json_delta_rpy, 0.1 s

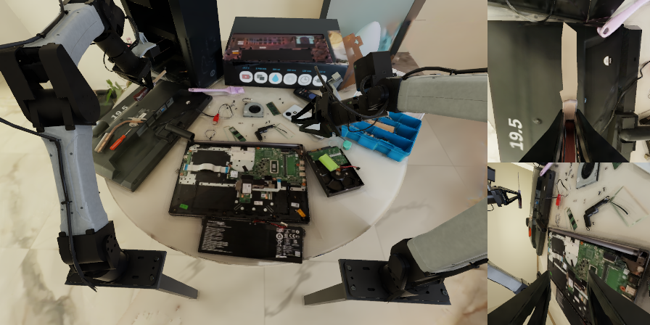R 343 -120 135, 21 80 -56, 9 -58 -81, 43. L 519 345 120, 27 -15 -95, -40 -91 4, 13. Camera -77 -2 556, 57 5 -82, 5 -100 -3

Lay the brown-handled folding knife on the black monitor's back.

{"right": {"grip": 0.44}, "left": {"position": {"x": 1.5, "y": 2.1, "z": -6.4}, "rotation": {"roll": 0.6, "pitch": -0.5, "yaw": -0.1}, "grip": 0.00}}
